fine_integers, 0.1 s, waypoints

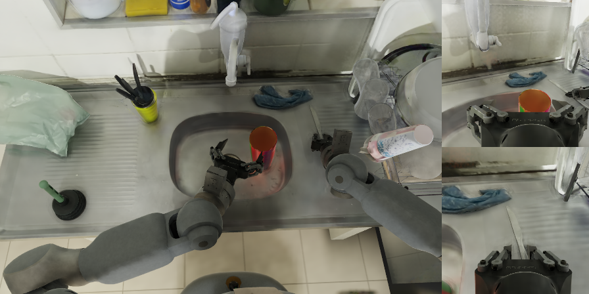R 557 -287 10, 70 -11 -70, -13 -99 2, 27. L 464 -23 154, 80 -41 -45, -42 -90 7, 101. Camera 100 56 955, 41 -1 -91, -4 -100 0
55726,-28734,989,28323,-1821,11820,2706,46391,-2260,15424,24047,-4783,14624,10076

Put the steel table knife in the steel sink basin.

55176,-27616,573,28644,-865,11828,2644,46364,-2237,15412,23978,-4694,14582,10180
